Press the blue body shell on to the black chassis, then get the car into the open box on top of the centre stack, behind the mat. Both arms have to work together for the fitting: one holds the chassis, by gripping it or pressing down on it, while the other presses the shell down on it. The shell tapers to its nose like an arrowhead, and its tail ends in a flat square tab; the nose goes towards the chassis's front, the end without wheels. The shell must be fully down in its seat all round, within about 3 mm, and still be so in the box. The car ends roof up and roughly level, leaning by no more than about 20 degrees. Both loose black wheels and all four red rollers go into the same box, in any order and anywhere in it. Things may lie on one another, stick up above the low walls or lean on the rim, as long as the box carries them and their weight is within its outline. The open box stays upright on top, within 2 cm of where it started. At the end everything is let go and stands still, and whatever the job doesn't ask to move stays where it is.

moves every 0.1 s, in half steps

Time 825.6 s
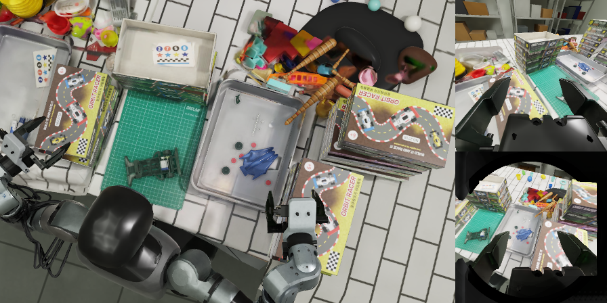C582 R536743265496558582600503502082e521738202 L405767301569527567570497429082e381787251

R493504508496494497500 L509506500499506503500
R486510516493488495500 L515514499498512505500
R483512520490486494500 L519516497497514508500
R481514521489484492500 L519516497497514508500
R482512522488484490500 L520518499498514510500e493490481
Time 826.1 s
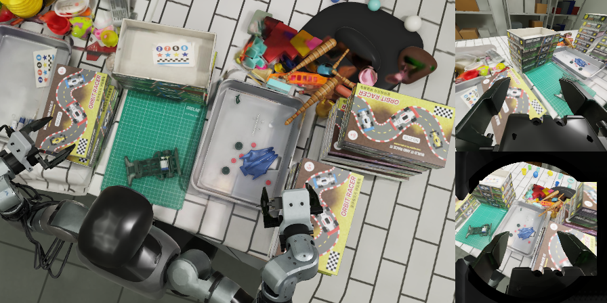C582 R533745269491562578599501511082e522737204 L408770301573530561565498424082e381787250

R483514524488484490500 L521520498498516510500e491488478
R483512524488484490500 L525518496497518508500
R488510517491488491500 L520510499500514504500
R488510517493488490500 L518512500499514507500
R487510518493486490500 L520514499497514508500e489484487
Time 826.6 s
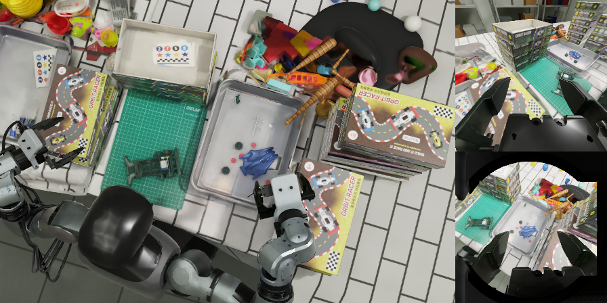C582 R529748273486569571597497522082e524735209 L413773301578535552556500417082e380785248

R482512522490484489500 L521518498496516511500e488480486
R485512523490484489500 L525516496497518508500
R489508519491488491500 L518510500501514506500
R488508517491488491500 L517512498499512507500
R489508519491486491500 L517516498500512509500
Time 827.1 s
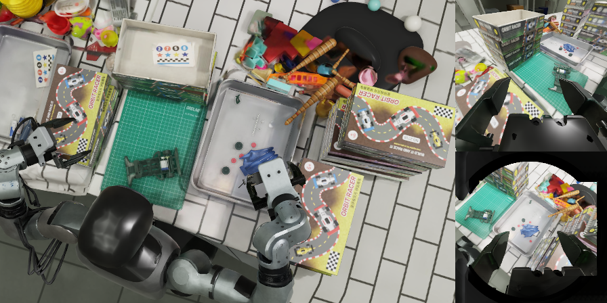C582 R525751278481575563594495534082e525733214 L417777300581540542546500411082e378783247

R487510522491484491500 L520518499498514510500
R487510522492484488500 L518520500498514510500e491482500
R491506518496490491500 L513514500500512509500e490482498
R491508518493488490500 L515512499499512507500
R489510519493486490500 L519510497501514506500
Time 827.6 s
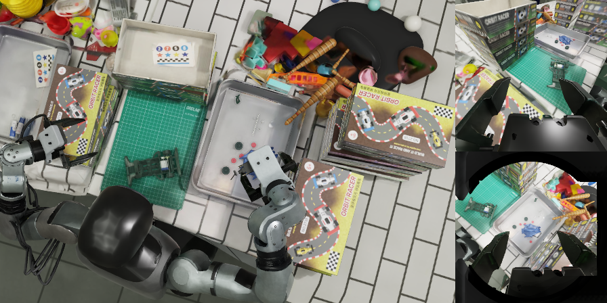C582 R521754282478581555589493546082e525732220 L421781300582546533537501407082e377780247

R488512521492482488500 L521514496500516509500
R488510521492484488500 L520514499500514509500
R490512521492482488500 L520516499500514509500
R491514518491480487500 L520516499500514509500
R489514519493478486500 L520516499501514511500
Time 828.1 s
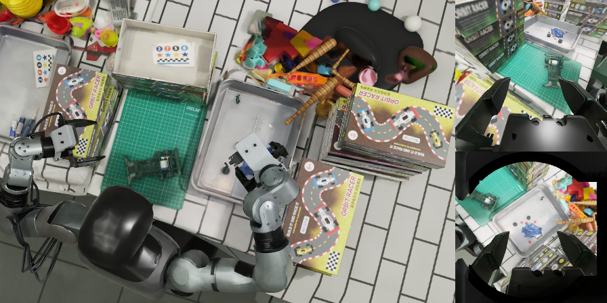C582 R517758286477587544580491559082e525731227 L426784298583552521525500403082e376779250

R495510516494482487500 L513512500500512509500
R496512515496482488495 L515512499500512509496
R496516515496480487495 L517512498500512509495
R492520515495476485500 L521514496501514511500e494480514
R494522514494472483500e493490517 L520514495503514510500e494478514
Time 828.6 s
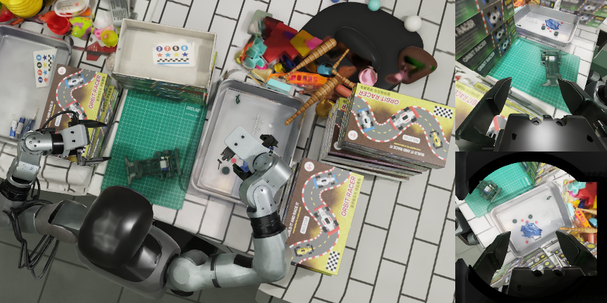C582 R515764289477591534568490573078e525731232 L430788297581558512515500401078e375776254

R497522513494472483500e492490515 L521514492503516510500
R498524510493472486500 L521512492502514508500
R496526506494474487500 L522512491500514509500
R498524505496472484500 L524510490500516509500
R503522505498472483500 L525510487500516509500
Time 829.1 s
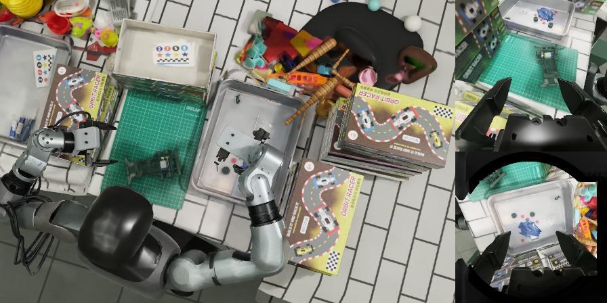C582 R514771290480595524551489586078e524731235 L434791296577564503504500400078e375773258

R504524503498470483500 L522510487500516509500
R504524503497470486500 L521510485502514508500
R504524503496470484500 L521510485502514508500
R502512504501478488500e495490503 L515504490503510505500
R504512504503480487500e496490500 L515504490503510505500
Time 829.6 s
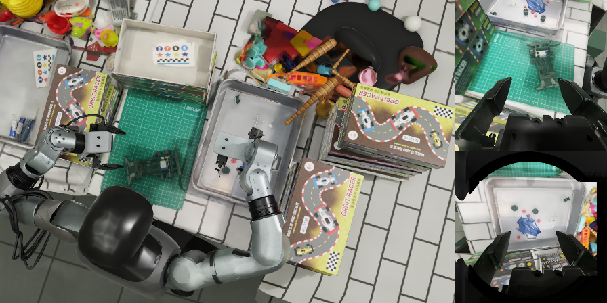C582 R514777290486598516531489594078e524732237 L438794293573568496495499400078e375770263

R505518502501478488500 L517506489501510506500
R504528498496474488500 L521510485502514508500e503472523
R504514503501480488500 L514506488501510506500e501474515
R504512503503478487500 L514506488502508504500
R504516503502476486500 L517508489503506501500
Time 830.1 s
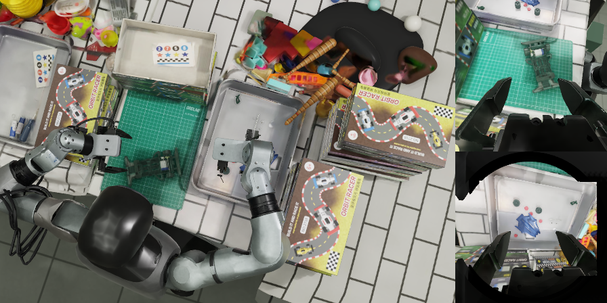C582 R515783289489599512516490598078e524733238 L441796291568572491489498401078e376766266

R507524501499472485500 L519512488503510501500
R504512504501480488500 L513506491503508501500
R506512504503478487500 L513506491503508501500
R507514505502476486500 L517508489504508503500
R508522503501470484500e495494507 L520512486504510503500
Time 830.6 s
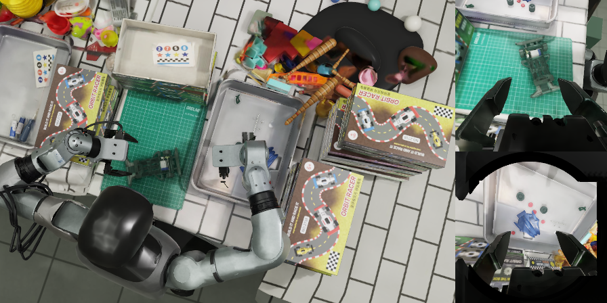C582 R516789288496600508498492600078e524734239 L444799288566574488484499401078e377765269

R508522503503470483500e495492507 L517516485502508499500
R509524500503472483500 L513518487e501492502
R508524498501472484500 L513516489502502495500e499494498
R505512502503480487500 L509510496
R506510504503480487500 L508502498504502496500
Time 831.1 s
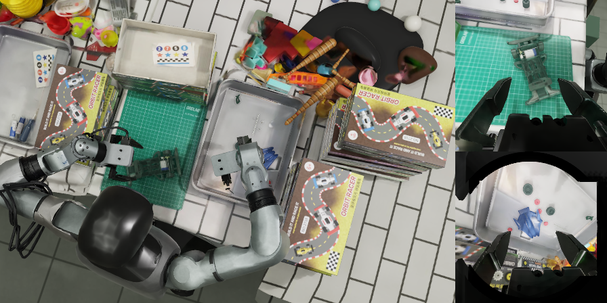C582 R517794287503600507480494598078e524734240 L446803286566573486482497402078e377763269

R506510504503480487500 L507500501505502497500
R508512503503480487500 L505498502505500497500
R506512504503480487500 L504500500
R504508504504484489500 L505498502505502497500
R504506504504484489500 L504496504505502497500
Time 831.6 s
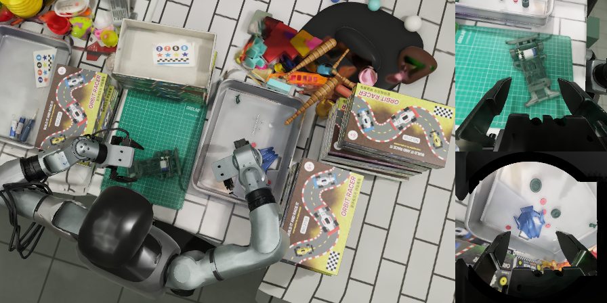C582 R518798287510599507467496594078e524735241 L446805285567573486482497402078e377764269

R506506504504486491500 L504494503
R506506504503486492500 L504494504e499484503
R504504503503486492500 L503494505e499482503
R504502504503488492500 L504492504
R503502505503488492500 L504494503
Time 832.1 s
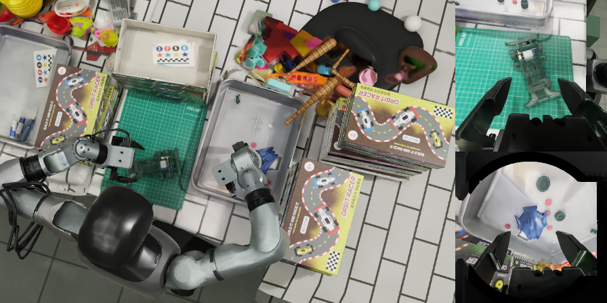C582 R519801286514599508459498591078e524736241 L447804285567573486481499402078e377762269

R504502504504490494500 L502496504
R503502505504490494500
R503500505504492494500
R504500504504492494500
R504500504504490494500
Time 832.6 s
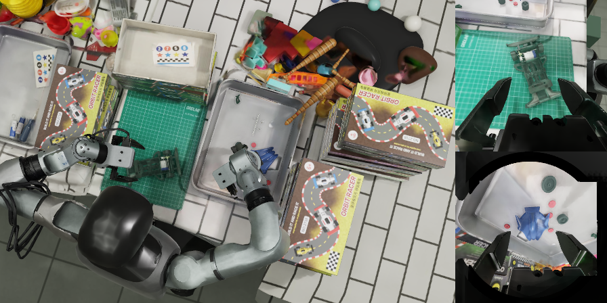C582 R519803286516598509453500588078e524736241 L447804285568572487481500402078e377762269

R504500504504490494500
R504500504504490494500 Le501484502
R503502505504490494500 Le501484502
R503502505504490494500
R503500505504492494500
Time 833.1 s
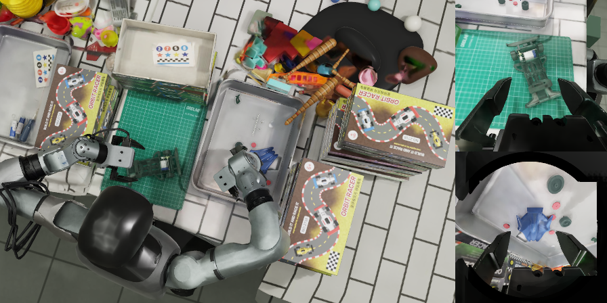C582 R520804286518598510448501586078e524737241 L447804285568572486481500402078e377760270

R503496505503494496500
R501494506
R501494506
R504494507
R504494507
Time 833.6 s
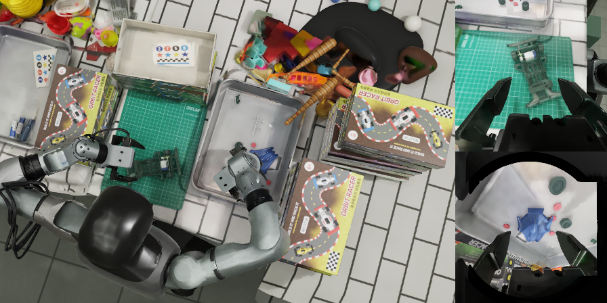C582 R520805286519598510447501585078e524737241 L447804285568572487481500402078e377760270

R501494506
R500494504
R500496504
hold
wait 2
R501504502 L497512499502500504500
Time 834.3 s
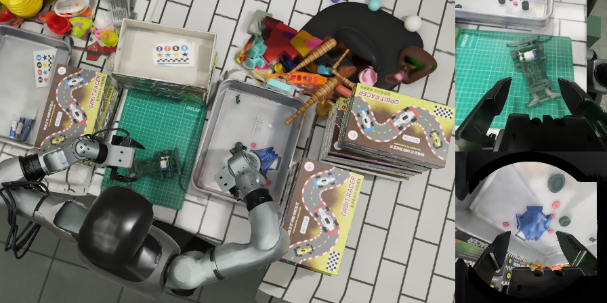C582 R520804286519597511446501584078e524737241 L447804285568572487481500402078e377760270

R501510502 L495524498502500508500
R503510501 L495524498502502508500
R504514500 L495524498
R504516500 L496526500
R504514498 L498520501
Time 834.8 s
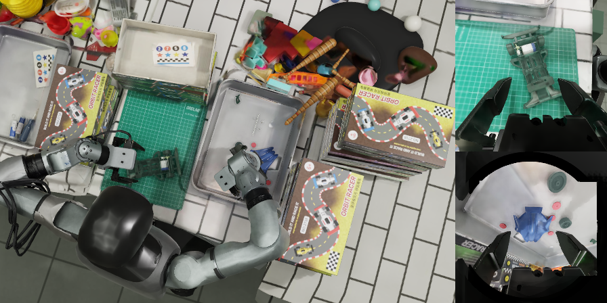C582 R520806287519597512446500584078e524738242 L446808285565575487481499402078e377760271

R504514498499502498500 L500516500
R504516500 L500514500
R504520498 L500510504
R504522498 L498506510e503496505
R504522498 L499504512e504496507
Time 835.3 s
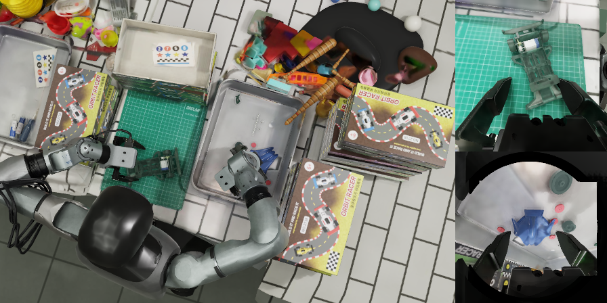C582 R521810287520597512446501584078e524739244 L446810286565575487481500402078e378761271

R504520498 L499502512
R504516498500502500500 L500502509
R504512498 L500502504
R502510499 L499502507
R503508496 L497502508
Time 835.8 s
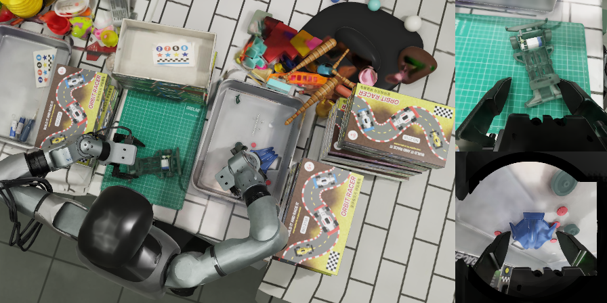C582 R521812288520597512447500585078e524741245 L446811288565575487481499402078e378761272

R503508496 L498502510
R503508496 L501502511
R503508496 L501502511
R502508495 L498502510
R502508495 L496502506
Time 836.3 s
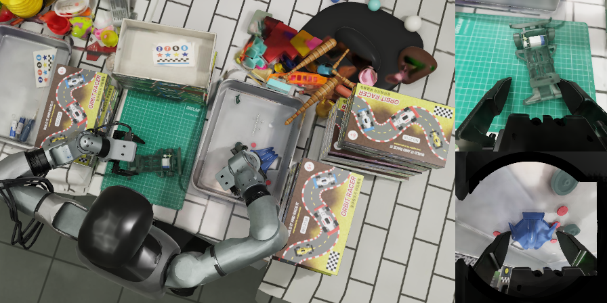C582 R521812288520597513447500585078e524741245 L446811290565575487481499402078e378762272

R502508495 L497502508
R499510494 L499502507
R499510494 L500502509
R499508494 L500502509
R499508494 L498500510
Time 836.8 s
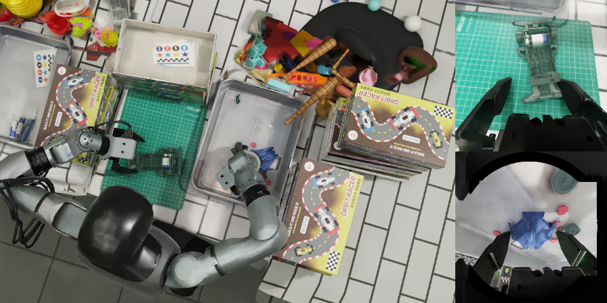C582 R521812288521597513447500585078e524741245 L445811291565575487481499402078e379763273

R499508494 L498500510
R499508494 L500500509
R499508494496500502495 L502500508
R499508494496500502495 L500502504
R498508492
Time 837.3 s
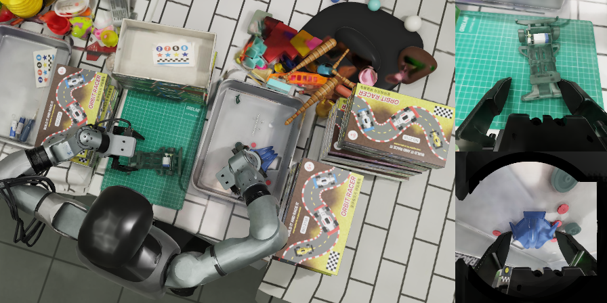C582 R522812288521597513447500585073e524741245 L445811293565575487481499402078e379763273

R498508492
R498508492
R498508492
R498508492498500501481 L500500500501500502460
R498508492498502501481 L502500499500500500460
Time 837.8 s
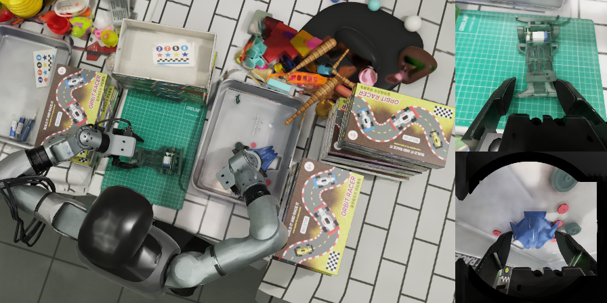C582 R522812288521597513447500585071e524741245 L445811293565575487481500402064e379763273

R496508493496500502484 L502500499500500500473
R498508492496500502484 L501498497500500500491
R496508491497500504484 L502498499500500500491
R496508493 L502498499500500500491
R496508493
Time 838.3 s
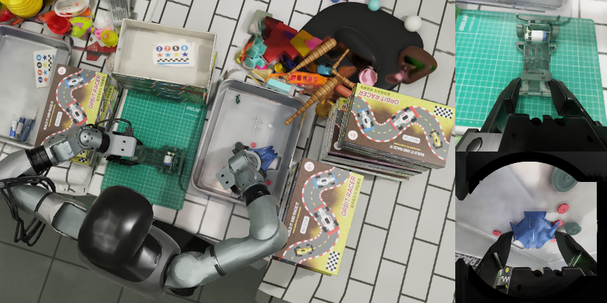C582 R522812288521597513447500585071e524741245 L445811293565575487481500402047e379764273

R496508493
R498508492
R496508493
R498508492
R498508492
R496508493
R496508493
R496508493 L500500500500500500514
R496508493 L500500500500500500506
R498508492
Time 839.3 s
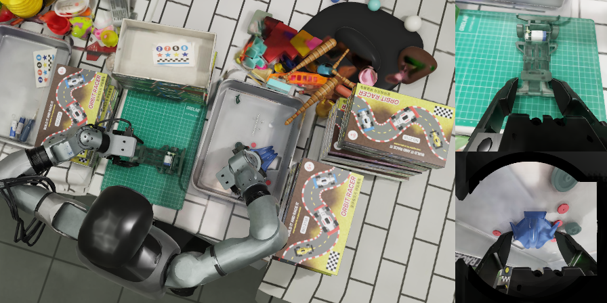C582 R522812288521597513447500585071e524741245 L445811293565575487481500402054e379764273

R498508492
R498508492
R496508493
R496508493
R498508492 L502500499
R496508493 L505500497
R496508493 L507502496
R498508492 L505502497
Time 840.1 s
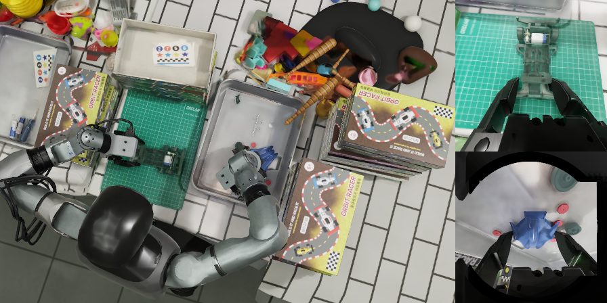C582 R522812288521597513447500585071e524741245 L446811293565575488481500402053e379764274

R498508492 L501504497
R496508493 L499502498
R496508493 L499502498500500500484
R496508493 L499502498500500500484
R498508492 L499502498500500500490
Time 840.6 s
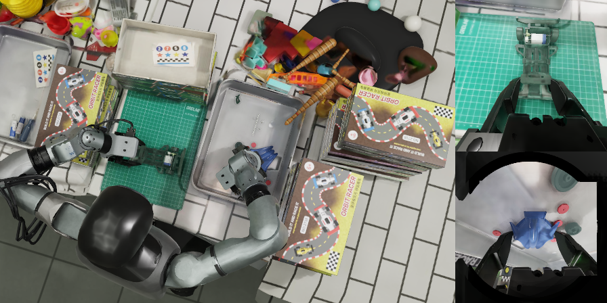C582 R522812288521597513447500585071e524741245 L447811293565575488481500402047e380764274

R498508492 L500502500498500501490
R496508493 L500502500498500501490
R496508493
R498508492
R496508493
R496508493
R496508493
R498508492
R498508492
R498508492
R495490494
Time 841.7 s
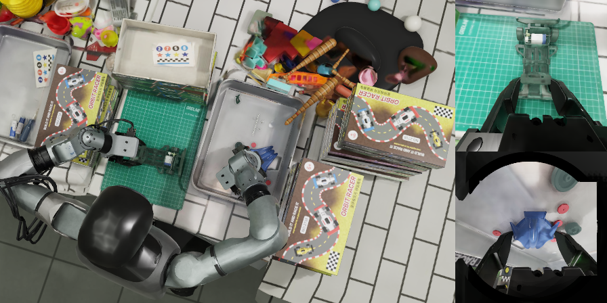C582 R522812288521597513447500585071e524740245 L447811293565575487481500402047e380765274

R493472495
R480452496496486502490
R470440502498474501490
R459450503498462501490
R456464502498456501490
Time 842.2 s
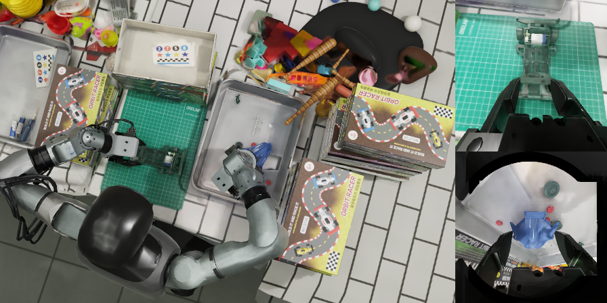C582 R516804288518597514434501575071e523736243 L447811293565575487481500402047e380765274

R459474503498452501490
R460476505500452500490
R460476505500452500490
R458476505500452500490
R456476506500450500490
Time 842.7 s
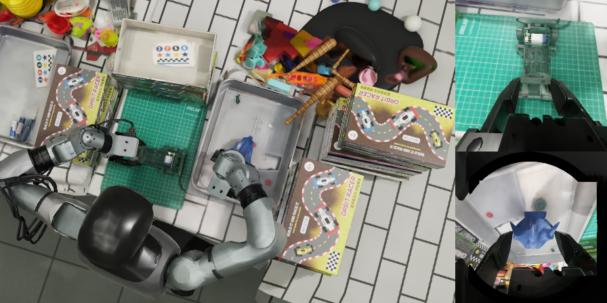C582 R508800288512598517412502548071e522734243 L447811293565575487481500402047e380765274

R457478508500450500490
R459478507500452500490
R458480505500452500490
R458480505502452499490
R456482506502452499490
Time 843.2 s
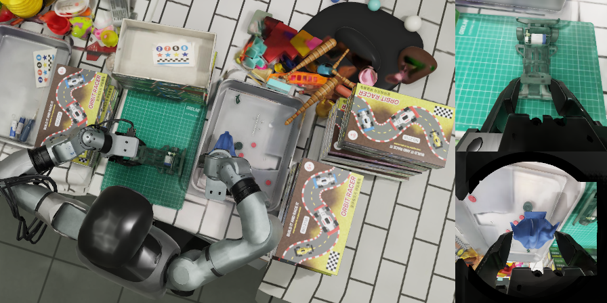C582 R499797288505598519401502513070e519732246 L447811293565575487481500402047e380765274

R456482506502452499490
R456484506500452500490
R458486505502452499490
R458486505502454499490
R456488506502454499490
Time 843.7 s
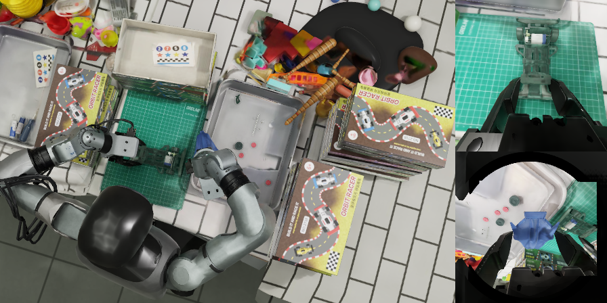C582 R489795288497598518403502477070e516731251 L447811293565575487481500402047e380765274

R456488506502454499490
R456490506502454499490
R455492505502452499490
R455494505502452499490
R455494505502454499490
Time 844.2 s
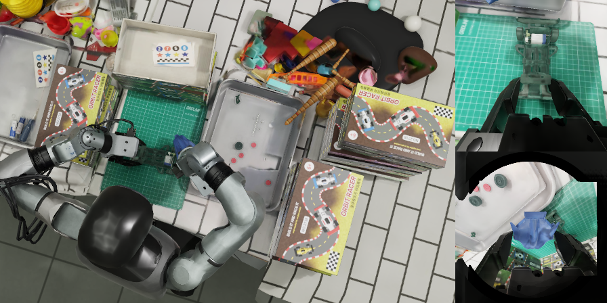C582 R479795288491599514418501443070e511732256 L447811293565575487481500402047e380765274

R456496506502454499490
R456496506501454502490
R458496505503454501490
R456494506503454501490
R457498508504454498490
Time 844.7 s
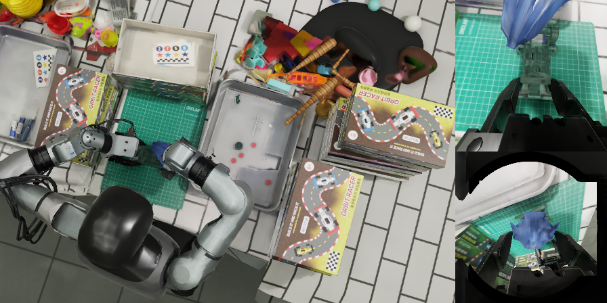C582 R468796288486599508443499418070e505735262 L447811293565575487481500402047e380765274

R459504507502454499490
R466514508503460501490
R474518511505468502490
R480518510504474500490
R486516507504480498490
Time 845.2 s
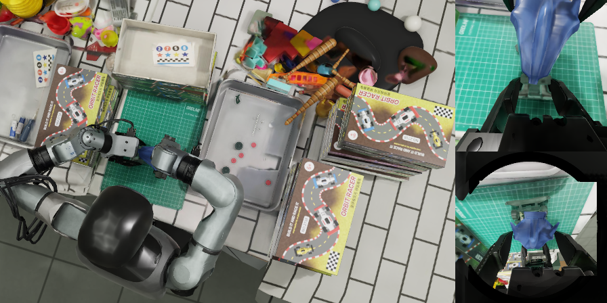C582 R461800288484599504467499406070e501737265 L447811293565575487481500402047e380765274

R492514506502484499490
R495514507503488501490e491490500
R495514507503490501490e489488501
R494514505503490501490
R494512501498492501490
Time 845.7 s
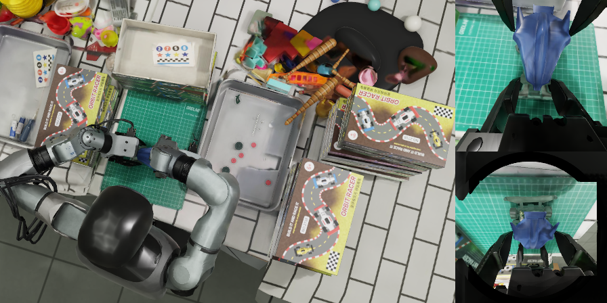C582 R460803289484599503476499403070e499737266 L447811293565575487481500402047e380765274

R496504504
R499500507
R501498506
R501498506
R501498506
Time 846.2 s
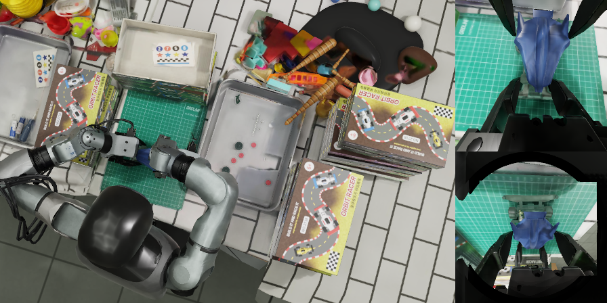C582 R460804289484599502477498403070e498737266 L447811293565575487481500402047e380765274

R501496506
R502498504
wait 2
R504500503501500497490
R504502503501500493490
R506508504500500491490
R505514502497500490490
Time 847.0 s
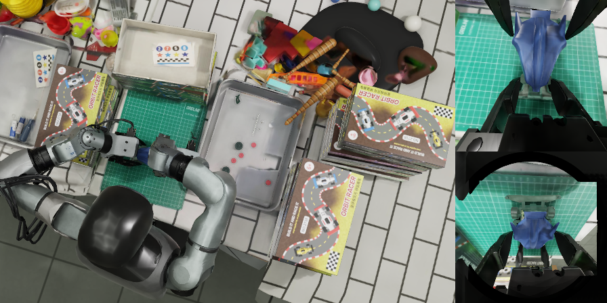C582 R460804290487599503477500403070e496737266 L447811293565575487481500402047e380765274

R504516503497500495490e481492503
R502516499e485490501
R502516499
R502518499
R502518499
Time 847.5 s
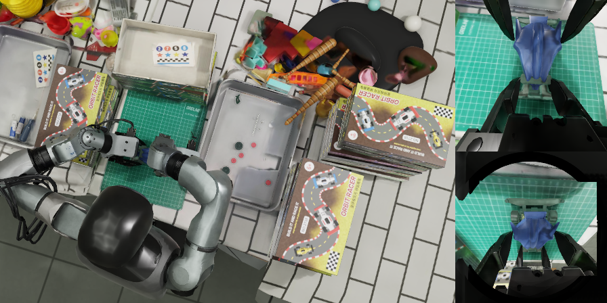C582 R460807290489599502478499402070e494736267 L447811293565575487481500402047e380765274

R502522499
R502520499
R502520499e490500503
R502520499e490500503
R499518498
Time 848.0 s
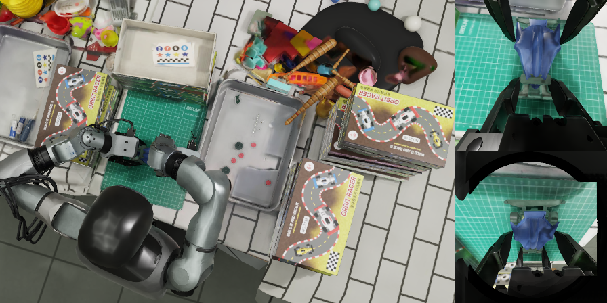C582 R460808290489599502478499402070e493735267 L447811293565575487481500402047e380765274

R499518498
R499518498
R500518500
R500518500
R500518500
R500516500
R500508500500500500514
R500500500
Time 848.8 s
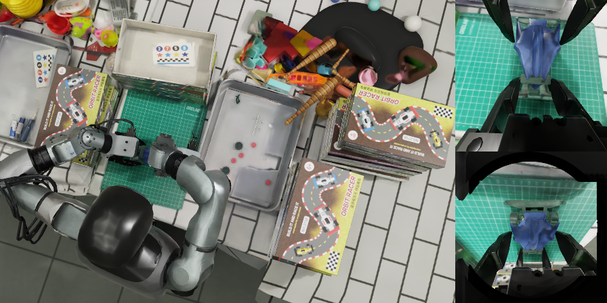C582 R461808290489599502478499402077e493735267 L447811293565575487481500402047e380765274

R499500498500500500507
R500498496
hold
hold
hold
R501484497
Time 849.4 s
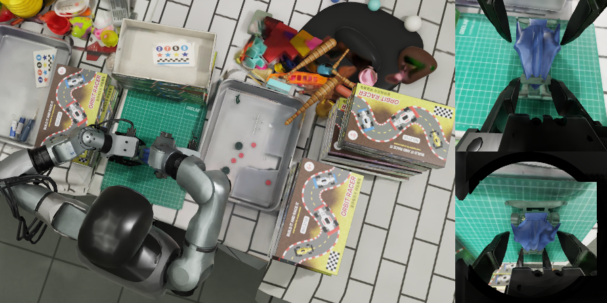C582 R461808290489599502478500402081e494735266 L447811293565575487481500402047e380765274

R503470496
R517454494498510501495
R531450487496520502495
R548464480496534502491
R555480477496540502494e540474469
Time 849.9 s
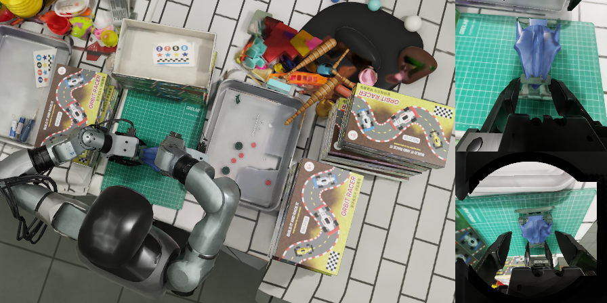C582 R468799290489599505465501406072e499729262 L447811293565575487481500402047e380765274

R561490474496544502490e540480469
R566492476496546500493
R567496473496548500490
R568494475496548500493
R566494476496548500490
